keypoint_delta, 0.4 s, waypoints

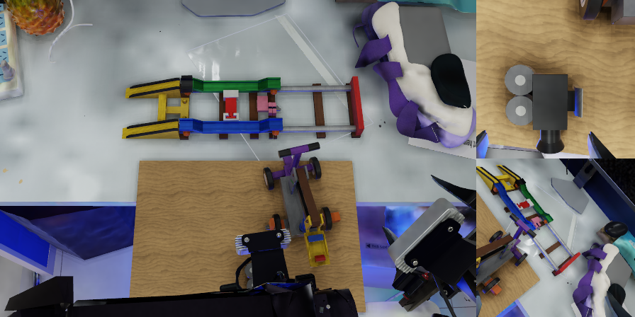R 210 570 169, -43 41 81, 60 -54 59, 77. L 52 803 105, -4 94 34, 99 -1 14, 66. Camera 855, 1 93 37, 100 -1 0

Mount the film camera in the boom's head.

R500500500497502498503497503 L501528516502500503492497502
